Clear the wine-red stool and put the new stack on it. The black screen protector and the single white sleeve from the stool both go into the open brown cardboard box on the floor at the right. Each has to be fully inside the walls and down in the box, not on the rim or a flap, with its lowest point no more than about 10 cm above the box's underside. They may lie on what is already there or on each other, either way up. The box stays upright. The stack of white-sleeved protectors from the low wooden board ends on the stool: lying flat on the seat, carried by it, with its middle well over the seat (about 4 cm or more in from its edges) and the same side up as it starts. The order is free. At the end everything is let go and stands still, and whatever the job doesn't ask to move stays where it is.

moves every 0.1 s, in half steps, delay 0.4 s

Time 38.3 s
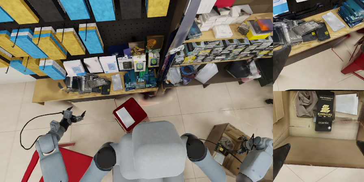C570 R697789243505600499451501413101e628707182 L396733303522560577596503471102e415701162

R388492600494452502500e555444562
R385494590494452501500
R383494588496452500500
R377492589496450502500
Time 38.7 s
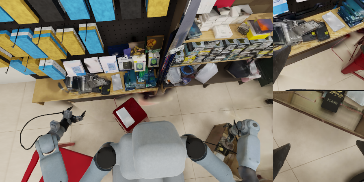C570 R676788264504600492483493402101e637698189 L396733303522560577596503471102e415701162

R377490587498450502500e547468600
R372492581500450502500e543464607
R370492571500448502500
R365494566500448502500
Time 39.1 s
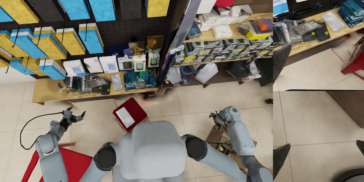C570 R654786283507599490516489402101e647690203 L396733303522560577596503471102e415701162

R363494562502450502500
R362494554502450504500
R362494550502448504500
R359496542502448504500
